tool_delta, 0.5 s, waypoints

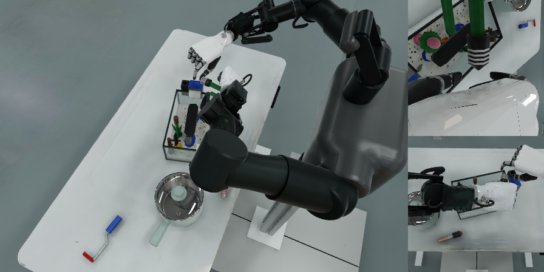R -19 752 677, -33 77 -54, -51 -63 -58, 37, tips -30 95 192, -31 166 205, -32 117 142, -51 122 141, -69 129 139. L 69 764 612, -27 91 32, 59 -11 80, 14, tips 12 105 198, 12 153 207, 20 115 147, 38 118 146, 56 125 146. Camera 1002, 0 86 51, 100 0 0

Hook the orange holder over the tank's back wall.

R431426452496488548507t500500500i500499500 L500500500500500500486t500500500i500499500l500500500
